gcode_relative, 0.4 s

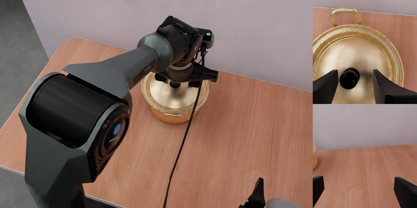R 182 -165 146, 94 -5 -35, -7 -100 -4, 100. L 410 95 99, 34 5 -94, 10 -99 -2, 51. Camera -27 10 658, 53 17 -83, 31 -95 0

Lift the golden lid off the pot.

T2 G91 G1 X-0.2 Y0.1 Z-0.3 A0.0 B0.0 C0.0 S50.0
